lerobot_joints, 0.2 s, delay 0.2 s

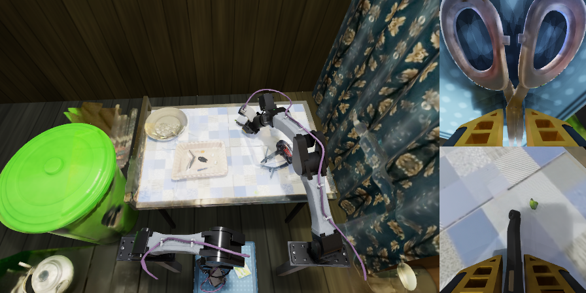R joints 17 145 120 -33 -25 -35, 556 -65 30, 34 55 -77, 86 -51 1, 15. L joints -94 160 46 22 -1 54, -9 94 -277, 2 3 -100, -53 85 1, 16. Camera -141 28 926, 54 3 -84, 3 -100 -1
{"right_j1.pos": 17.4, "right_j2.pos": 145.2, "right_j3.pos": 120.2, "right_j4.pos": -32.6, "right_j5.pos": -25.0, "right_j6.pos": -35.0, "right_grip.pos": 17, "left_j1.pos": -93.5, "left_j2.pos": 159.5, "left_j3.pos": 46.1, "left_j4.pos": 21.5, "left_j5.pos": -1.2, "left_j6.pos": 54.4, "left_grip.pos": 17}

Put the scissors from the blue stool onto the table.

{"right_j1.pos": 17.4, "right_j2.pos": 141.6, "right_j3.pos": 126.2, "right_j4.pos": -42.8, "right_j5.pos": -25.4, "right_j6.pos": -35.1, "right_grip.pos": 0, "left_j1.pos": -93.1, "left_j2.pos": 149.4, "left_j3.pos": 42.1, "left_j4.pos": 17.5, "left_j5.pos": 0.0, "left_j6.pos": 54.9, "left_grip.pos": 0}
